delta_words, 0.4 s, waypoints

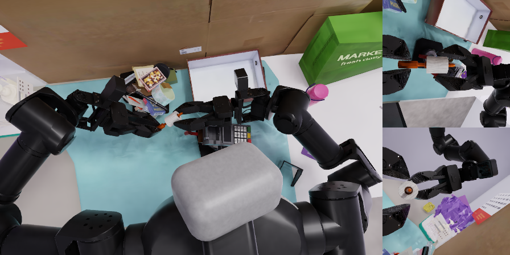R -44 816 159, -99 3 -14, -9 60 80, 44. L -103 834 133, 75 65 -8, 26 -40 -88, 14. Camera 1116, 0 99 16, 100 0 0

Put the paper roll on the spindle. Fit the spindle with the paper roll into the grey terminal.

R right 34 up 2 away 6 tipaway 0 open 1 L down 1 tipaway 0 close 14
